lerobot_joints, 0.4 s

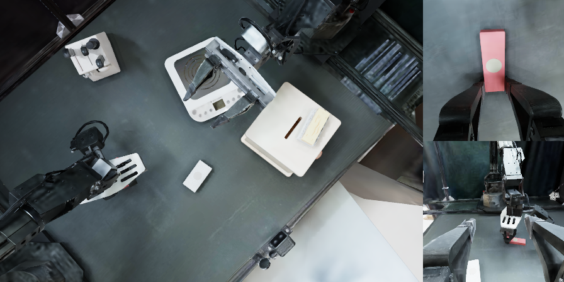R joints 0 -6 63 1 -65 0, -3 -58 222, 0 99 11, 100 0 0, 58. L joints 9 7 37 0 46 -66, 41 169 12, -1 2 -100, -27 -96 -1, 24. Camera -103 15 717, 10 -9 -99, -70 -71 0
{"right_j1.pos": -0.1, "right_j2.pos": -6.1, "right_j3.pos": 63.2, "right_j4.pos": 0.8, "right_j5.pos": -64.6, "right_j6.pos": -0.2, "right_grip.pos": 93, "left_j1.pos": 8.9, "left_j2.pos": 7.5, "left_j3.pos": 37.5, "left_j4.pos": 0.1, "left_j5.pos": 45.7, "left_j6.pos": -66.0, "left_grip.pos": 39}

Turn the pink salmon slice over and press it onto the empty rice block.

{"right_j1.pos": -0.3, "right_j2.pos": -6.4, "right_j3.pos": 62.8, "right_j4.pos": 0.7, "right_j5.pos": -64.6, "right_j6.pos": -0.2, "right_grip.pos": 93, "left_j1.pos": 9.3, "left_j2.pos": -0.5, "left_j3.pos": 38.8, "left_j4.pos": -0.3, "left_j5.pos": 47.0, "left_j6.pos": -64.1, "left_grip.pos": 0}
